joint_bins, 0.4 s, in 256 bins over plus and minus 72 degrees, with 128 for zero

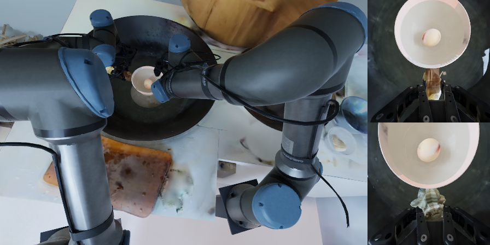R joints -62 -125 -108 -39 90 -32, 573 -157 -66, 0 0 -100, 86 -50 0, 43. L joints -96 -138 -79 -55 84 114, 693 65 -58, -7 -12 -99, -86 50 0, 38. Camera 82 15 744, 36 -21 -91, -23 -97 13

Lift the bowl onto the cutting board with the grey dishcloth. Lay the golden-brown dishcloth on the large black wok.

128 128 129 128 128 128 9 127 128 127 128 128 127 0
